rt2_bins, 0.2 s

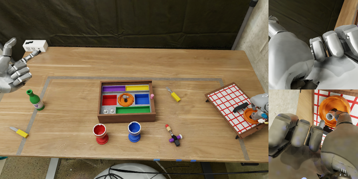R 468 -565 107, -3 -36 -93, -95 31 -9, 30, tips -64 -144 227, -60 -184 228, -31 -147 129, -10 -149 125, 9 -156 118. L 525 339 441, 53 -75 40, 45 -15 -88, 95, tips -64 112 217, -67 226 217, -20 149 122, 1 151 118, 20 157 110. Camera 26 -13 889, 59 0 -80, -1 -100 0

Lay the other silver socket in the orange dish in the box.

0 128 126 123 128 128 128 165 128 128 128 128 128 128 128 128 128 128 128 128 128 128 128 128 128 128 128 128 128 0 128 128 128 128 128 128 128 128 128 128 128 128 128 128 128
